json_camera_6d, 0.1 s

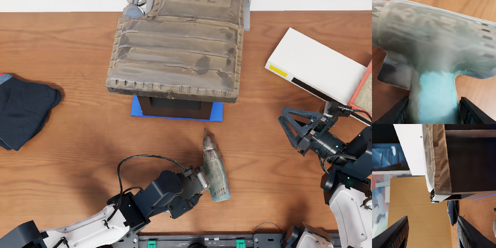R 235 -18 742, -73 -60 32, 5 42 91, 42. L 23 172 846, 65 -7 76, 45 83 -31, 45. Camera 898, 1 -35 -94
{"right": {"position": [0.235, -0.018, 0.742], "rotation": [0.680, -0.680, 0.274, 0.052, 0.418, 0.907], "gripper": 0.042}, "left": {"position": [0.023, 0.172, 0.846], "rotation": [0.610, -0.548, -0.573, 0.453, 0.834, -0.315], "gripper": 0.045}}

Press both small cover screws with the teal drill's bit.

{"right": {"position": [0.235, -0.018, 0.742], "rotation": [0.680, -0.680, 0.273, 0.052, 0.417, 0.907], "gripper": 0.042}, "left": {"position": [0.015, 0.185, 0.860], "rotation": [0.639, -0.577, -0.509, 0.456, 0.817, -0.353], "gripper": 0.000}}
